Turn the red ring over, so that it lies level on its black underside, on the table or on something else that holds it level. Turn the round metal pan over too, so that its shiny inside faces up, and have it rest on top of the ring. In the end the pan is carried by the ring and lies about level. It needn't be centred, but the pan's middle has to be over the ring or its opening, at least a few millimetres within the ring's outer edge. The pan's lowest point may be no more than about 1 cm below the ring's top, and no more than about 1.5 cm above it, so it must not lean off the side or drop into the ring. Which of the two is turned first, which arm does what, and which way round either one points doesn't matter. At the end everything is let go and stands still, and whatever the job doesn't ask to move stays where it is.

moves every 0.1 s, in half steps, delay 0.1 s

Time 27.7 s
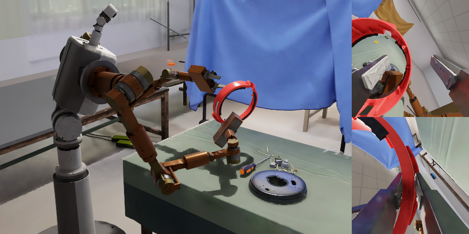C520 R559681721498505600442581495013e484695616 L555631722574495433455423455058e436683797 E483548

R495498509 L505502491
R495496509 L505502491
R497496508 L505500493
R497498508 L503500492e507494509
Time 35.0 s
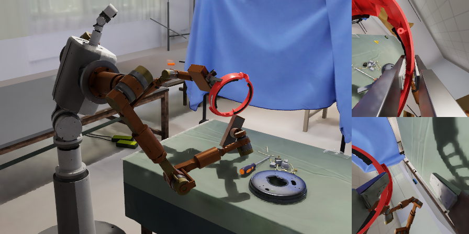C520 R563692711493540591462584461057e500693605 L555631723574495433455423455008e437680803 E483548

R599560359424504467500e591462444
R617542331422514469500e587456442
R624518312425522471500e581450441
R623490301431528472500e575448438
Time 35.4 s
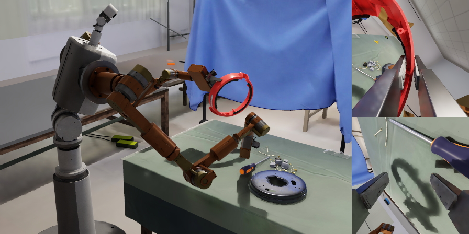C520 R584704679511582555475556421057e518685593 L555631723574495433455423455008e437680803 E483548

R615466302437532475500e567448443
R594452320447534478500e555452451
R570446346458532482500e542458458
R548452388470524486500e529468468
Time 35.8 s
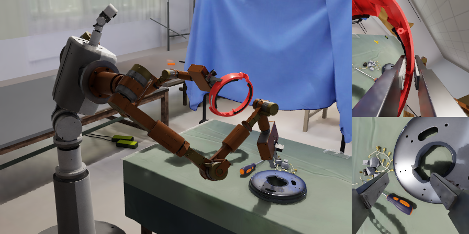C520 R606697640534593510462524411057e531675583 L555631723574495433455423455008e437680803 E483548

R528470433483514492500e517482480
R510486473495506495500e505492491
R503496492
hold
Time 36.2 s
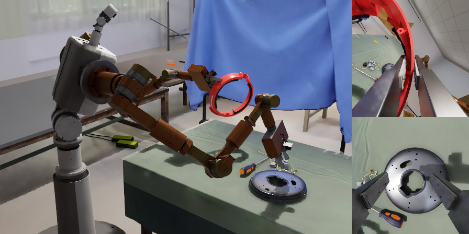C520 R611691628540592497455517412057e534671578 L555631723574495433455423455008e437680803 E483548

hold
hold
L497510479504504501492e505498495
L482540427520514505492e518488486
L460578367539526508492e535476479
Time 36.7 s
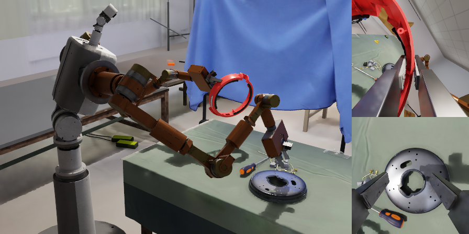C520 R611691628540591497455517412057e534671578 L554633720573499431454424453008e438679802 E483548

L432612325556536506492e549466469
L407644319570544504492e556458460
L388670338581550502492e561450452
L378680379585552498492e560446450
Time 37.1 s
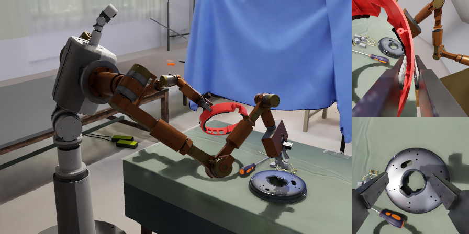C520 R611691628540591497455517412057e535671579 L537661684550536421441447439008e448672795 E483548

L383676429585550496492e554444449
L399658471581546496492e548448450
L422626505570540494492e539454455
L448590521553530496492e527466468
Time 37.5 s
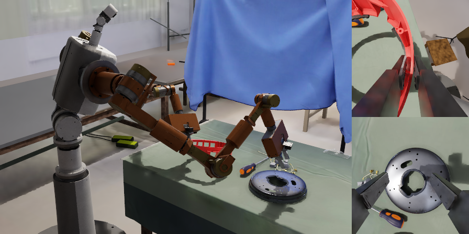C520 R611691628540591497455517412057e535671579 L513697671525579444418487445008e458662785 E483548

L473550518533516497492e515478480
L491516507510506497492e505492493
hold
hold
